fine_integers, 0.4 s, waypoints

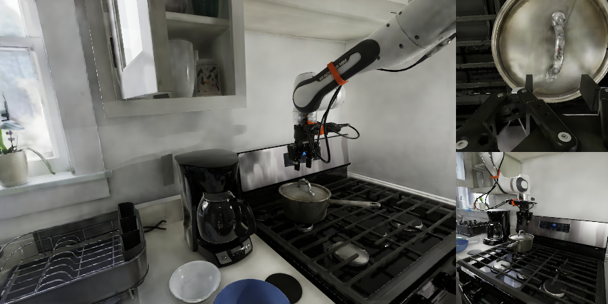R 626 2 228, 1 -1 -100, 9 100 -1, 55. Camera 49 671 494, 84 -49 -22, -51 -86 -5
62626,174,22758,1436,31251,-170,5468

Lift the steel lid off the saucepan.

61281,1084,20140,2013,31399,-46,5534
